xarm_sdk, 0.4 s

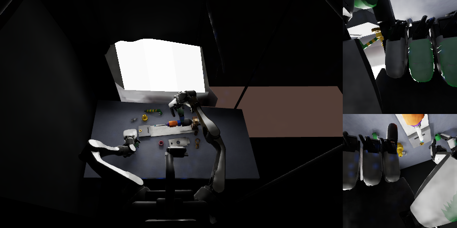R 518 -35 165, -67 16 -72, -70 -46 55, 92, tips 25 134 70, 27 14 79, 19 75 5, 35 73 -7, 50 72 -24. L 393 273 17, 23 -51 -83, 92 39 1, 22, tips 39 -102 66, 38 -54 68, 19 -76 8, 34 -74 -5, 46 -74 -24. Camera -182 24 1294, 54 -1 -84, 0 -100 1
right.set_servo_cartesian([517.7, -35.4, 165.5, 142.9, 24.7, -74.6])
right.set_gripper_position(824)
right.move_thumb(24.5, 133.7, 70.4)
right.move_index(27.4, 14.5, 78.5)
right.move_middle(19.2, 75.3, 4.9)
right.move_ring(35.2, 73.0, -7.3)
right.move_little(49.7, 72.1, -24.1)
left.set_servo_cartesian([393.2, 272.5, 16.6, 179.3, 34.2, 112.8])
left.set_gripper_position(200)
left.move_thumb(38.6, -101.9, 65.6)
left.move_index(37.7, -53.6, 68.1)
left.move_middle(19.1, -75.9, 8.0)
left.move_ring(34.1, -73.5, -5.4)
left.move_little(45.9, -73.7, -24.0)

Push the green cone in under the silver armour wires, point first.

right.set_servo_cartesian([517.9, -35.6, 165.4, 142.9, 24.7, -74.6])
right.set_gripper_position(847)
right.move_thumb(24.6, 133.0, 70.5)
right.move_index(27.5, 14.6, 78.5)
right.move_ring(35.3, 73.0, -7.2)
left.set_servo_cartesian([437.8, 237.4, 65.0, 167.0, 40.2, 96.7])
left.set_gripper_position(0)
left.move_little(45.8, -73.7, -24.1)
